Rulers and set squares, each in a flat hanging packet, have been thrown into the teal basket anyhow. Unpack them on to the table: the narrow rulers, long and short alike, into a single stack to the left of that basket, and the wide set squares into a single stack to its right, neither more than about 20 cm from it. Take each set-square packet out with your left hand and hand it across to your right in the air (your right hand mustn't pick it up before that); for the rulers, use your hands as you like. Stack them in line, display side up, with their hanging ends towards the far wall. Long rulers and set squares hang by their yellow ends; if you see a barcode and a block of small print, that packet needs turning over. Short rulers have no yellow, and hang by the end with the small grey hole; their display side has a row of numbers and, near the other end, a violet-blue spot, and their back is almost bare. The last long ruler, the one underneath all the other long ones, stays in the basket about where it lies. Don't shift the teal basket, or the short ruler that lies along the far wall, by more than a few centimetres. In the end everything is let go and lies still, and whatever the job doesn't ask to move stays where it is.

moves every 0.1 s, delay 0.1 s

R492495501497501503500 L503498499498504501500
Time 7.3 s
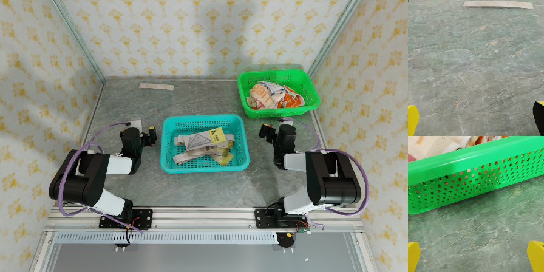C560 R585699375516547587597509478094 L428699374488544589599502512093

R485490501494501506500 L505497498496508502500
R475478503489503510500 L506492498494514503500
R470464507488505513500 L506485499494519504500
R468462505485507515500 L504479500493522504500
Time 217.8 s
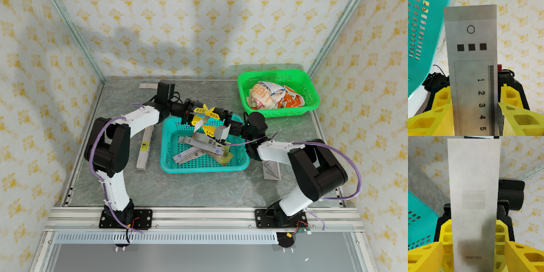C560 R501658358404495529519414547053 L506663366597511479520414547034

R529503492 L491501503503501505500
R537501495501502500500 L486501505505500510500
R540497499501504501500 L483505506506500515500
R534495500502504501500 L481514505503499517500
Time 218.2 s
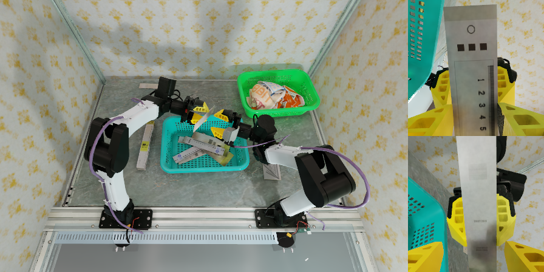C560 R511660357406496533520414547053 L505659366596516479523410538034

R533495506501505501540 L479524503501499519500
R534498511501506501540 L478529499499499520500
R536500516500507501521 L479526499499499520500
R536503514499507501500 L476523499502499522500
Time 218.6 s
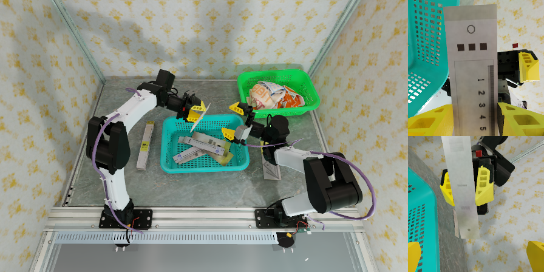C560 R523658361409495542524413543093 L501660367593531481536411529034

R533504511499506501500 L473521499504499524500
R521505505499503501500 L470521499506499526500
R510504501 L468520498507499527500
R501503498 L466518496508499527500
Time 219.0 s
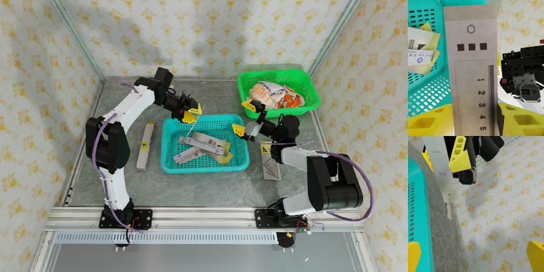C560 R533659365413495549528413541093 L496665367585550486552417521034

R500503498 L465513495509500527500
R500504499 L463507495511500526500
R500504499 L462503494512500526500
R500504500 L460503493512500526500
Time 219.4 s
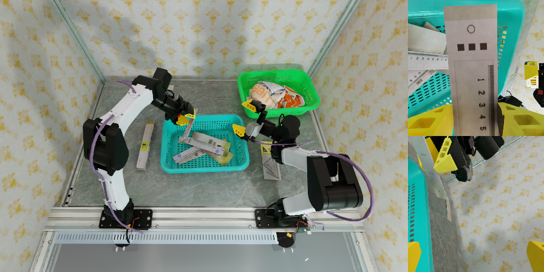C560 R533658364413495548528413541093 L488670367571570492570430512034

R501504501 L459507492511500527500
R501504502 L458513490509499527500
R501503501 L457516490508499528500
R500502501 L456515491509499528500
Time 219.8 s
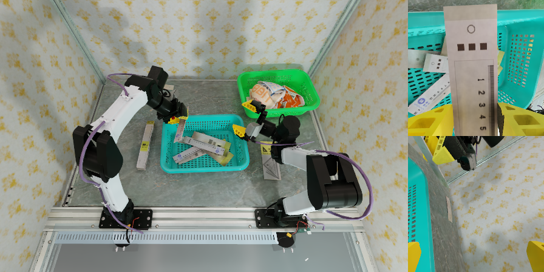C560 R533659364412494548528414542093 L479671367554584505584446503034

L458513492510500528500
L460511493511500528500
L463508496512500527500
L472505500510500521500
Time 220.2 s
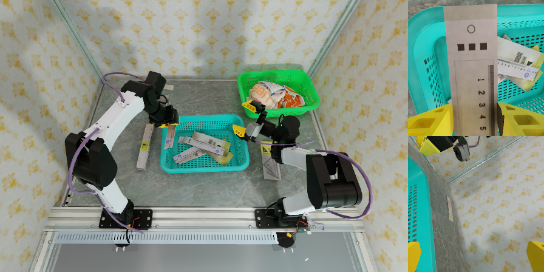C560 R533659365412495548528414542093 L468675364533594513594467500034

L475503503510500518500
L477503504509500516500
L478503502508500516500
L480501502508500515500
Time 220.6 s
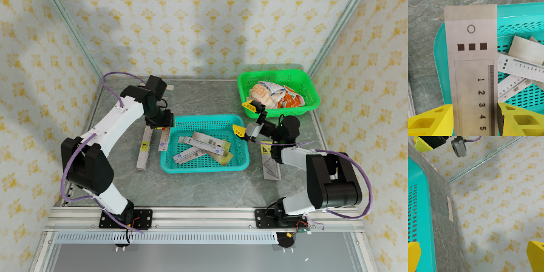C560 R533659365412495548528414542093 L462677363519596520598481497034

L485499502506500511500
L486499502506500510500
L485499502506500510500
L484500501506500511500
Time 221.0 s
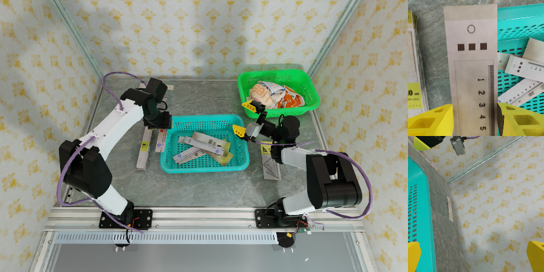C560 R533659365412495548528414542093 L459678364511596525599490495034

L485499502505500511500
L488498502504499509500
L491498502503499507500
L492498501502499505500
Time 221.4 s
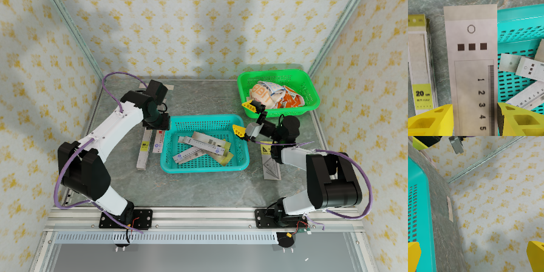C560 R533659365412495548528414542093 L457678364505596528600496495034

L493498500502499504500
L493498500502499504500
L494498500501499504500
L496498500
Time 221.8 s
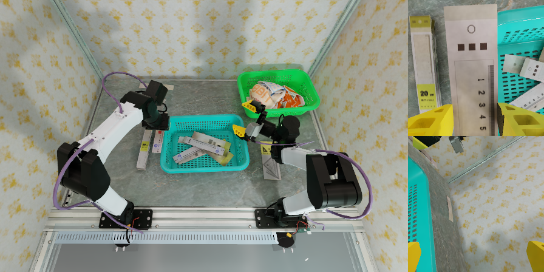C560 R533659365412495548528414542093 L456678364503596529600498495034

L498499500
hold
hold
hold
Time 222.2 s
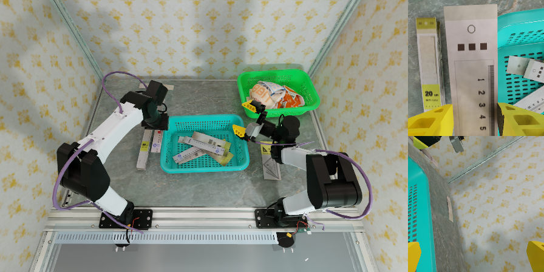C560 R533659365412495548528414542093 L455678364501595530600501496034

hold
L486503500
L471507501
L465509500498501499500
L463519500
